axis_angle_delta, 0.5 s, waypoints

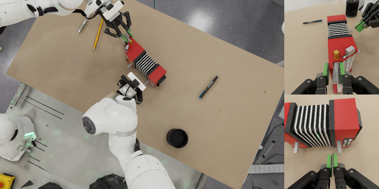R 432 -44 84, 67 -20 -72, -32 -95 -4, 1. L 596 84 116, -32 -82 -47, -93 37 0, 20. Camera 275 -137 1181, 11 6 -99, 43 -90 0

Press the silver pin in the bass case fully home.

right position: -0.5 -1.0 -1.6; rotation: -0.98 -0.03 -0.21 1.4; gripper: 0.2
left position: 0.0 0.0 0.0; gripper: 0.0
